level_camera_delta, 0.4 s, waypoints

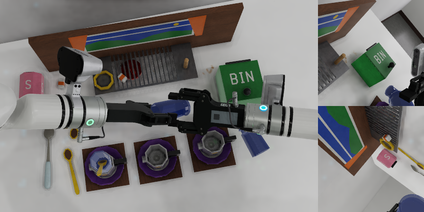R 33 761 222, -97 19 16, 0 65 -76, 52. L 8 758 214, 81 57 14, 55 -66 -52, 43. Camera 929, 0 96 29, 100 0 0

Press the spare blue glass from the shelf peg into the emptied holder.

R553496490510495493505 L495494483468463519457
